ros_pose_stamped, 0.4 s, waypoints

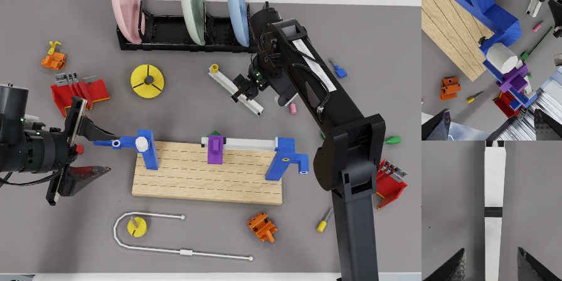R 503 -115 69, 20 18 -96, -71 70 -2, 34. L 242 152 258, 29 -67 -68, 72 -32 62, 53. Camera -5 9 853, 42 -4 -91, 0 -100 4
right_pose: {position: {x: 0.5028, y: -0.1147, z: 0.0694}, orientation: {x: -0.385, y: 0.913, z: 0.042, w: 0.129}}
right_gripper: {position: 0.0336}
left_pose: {position: {x: 0.2422, y: 0.1520, z: 0.2581}, orientation: {x: 0.811, y: 0.427, z: -0.031, w: 0.398}}
left_gripper: {position: 0.0534}

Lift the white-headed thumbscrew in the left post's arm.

right_pose: {position: {x: 0.5012, y: -0.1124, z: 0.0685}, orientation: {x: -0.386, y: 0.913, z: 0.043, w: 0.126}}
right_gripper: {position: 0.0323}
left_pose: {position: {x: 0.2638, y: 0.1438, z: 0.2459}, orientation: {x: 0.712, y: 0.587, z: -0.169, w: 0.346}}
left_gripper: {position: 0.0449}
